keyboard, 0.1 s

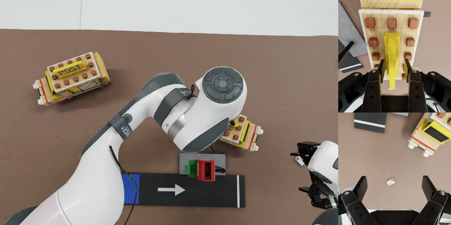R 354 586 -64, 0 100 0, -15 0 99, 87. L 187 686 86, 26 97 -5, 33 -4 94, 36. Camera 878, 2 99 15, 100 -2 0

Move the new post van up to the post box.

R> a10 f2 w10 e2 L> a6 r10
